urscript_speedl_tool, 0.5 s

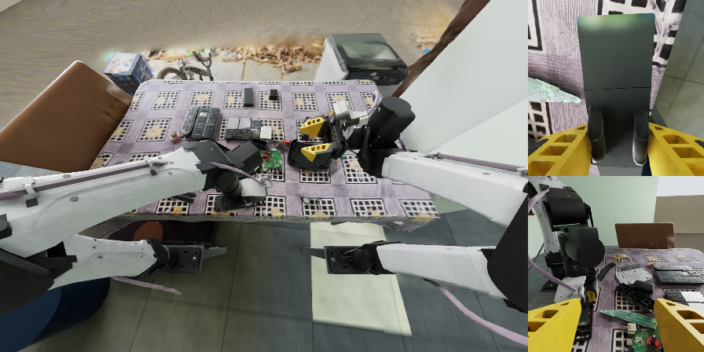R 108 317 251, -100 0 0, 0 1 100, 61. L -89 486 141, 5 100 0, 14 -1 -99, 41. Camera 555, -1 91 42, 100 1 0

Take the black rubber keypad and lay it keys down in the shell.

speedl(in_tool([0.000, 0.000, 0.000, 0.00, 0.00, 0.00]), a=5) # right
rq_move(86) # right
speedl(in_tool([-0.002, 0.003, 0.031, -0.01, -0.05, 0.00]), a=5) # left
rq_move(158) # left
